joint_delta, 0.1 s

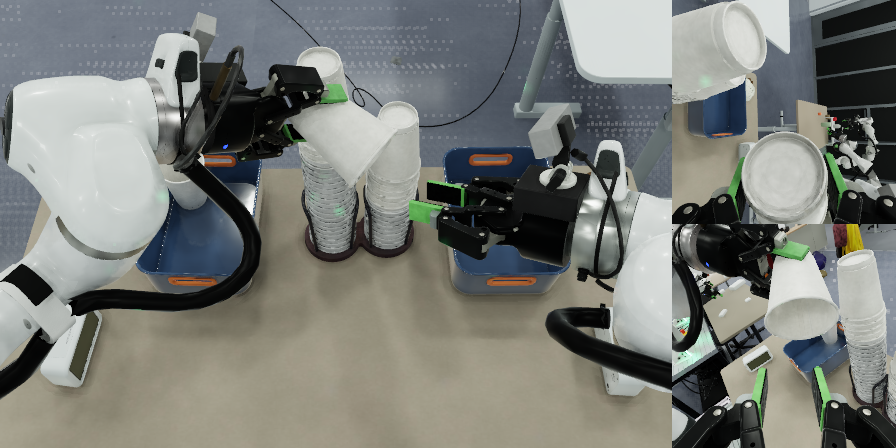R joints 54 -41 -19 -141 63 158 -59, 428 -102 452, 44 86 -26, 79 -51 -33, 44. L joints -40 -14 10 -113 -59 146 -6, 537 14 483, 41 -81 -41, 0 -45 89, 68. Camera 0 -4 1058, 55 1 -83, 0 -100 -2

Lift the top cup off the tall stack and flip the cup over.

L481471503431379530474501
